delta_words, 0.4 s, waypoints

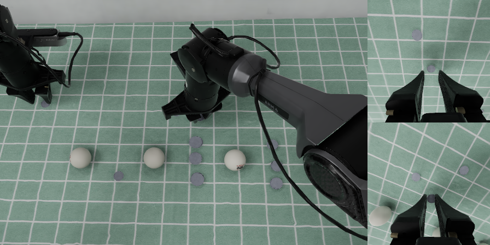R 5 653 366, -4 99 10, 92 -1 40, 18. L -324 656 415, -1 100 1, 100 1 0, 28. Camera 689, -4 88 47, 100 4 0

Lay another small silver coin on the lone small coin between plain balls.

R left 105 up 34 near 70 tipaway 2 ccw 9 tipleft 2 close 7 L right 0 close 1
